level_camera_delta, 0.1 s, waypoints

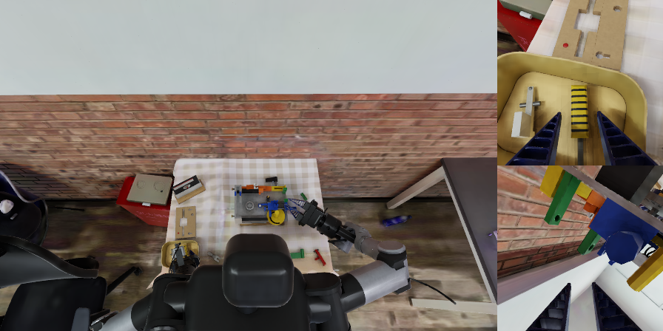R 173 1046 345, -84 -7 54, -49 53 -69, 26. L -297 1262 164, -25 71 66, 95 3 32, 42. Camera 1296, 0 89 45, 100 0 0

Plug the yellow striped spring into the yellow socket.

R500500500500500500501 L498502505500500500497
